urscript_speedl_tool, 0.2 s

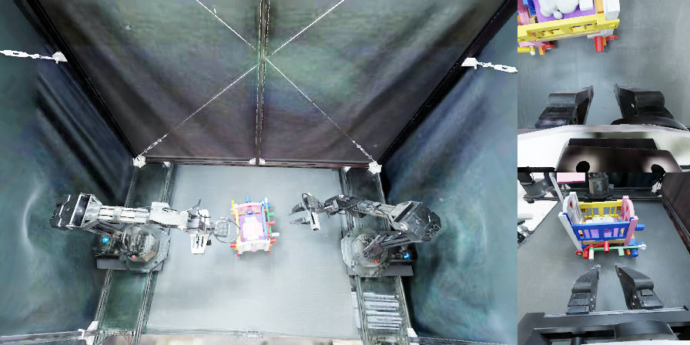R 160 1100 372, -87 48 -14, -13 4 99, 27. L -159 1032 268, 26 97 -1, -2 -1 -100, 27. Camera 1215, 2 88 47, 100 -2 0

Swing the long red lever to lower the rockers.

speedl(in_tool([0.002, -0.001, -0.001, 0.00, 0.00, 0.00]), a=5) # right
rq_move(138) # right
speedl(in_tool([0.000, 0.000, 0.000, 0.00, 0.00, 0.00]), a=5) # left
rq_move(141) # left
